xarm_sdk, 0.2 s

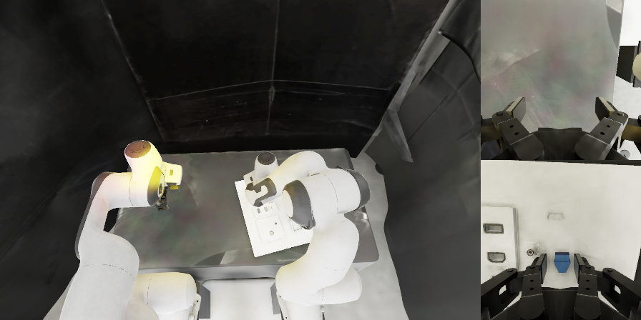R 447 -138 26, 0 0 -100, 97 23 0, 35. L 331 248 311, 1 2 -100, -100 3 -1, 85. Camera -85 -27 1222, 52 -1 -85, -5 -100 -2
right.set_servo_cartesian([447.0, -138.5, 26.0, -179.8, -0.1, 103.5])
right.set_gripper_position(346)
left.set_servo_cartesian([330.6, 247.9, 311.4, -179.4, 1.1, -91.5])
left.set_gripper_position(849)

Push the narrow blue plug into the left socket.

right.set_servo_cartesian([449.3, -136.6, 27.8, -179.9, 0.0, 103.5])
right.set_gripper_position(347)
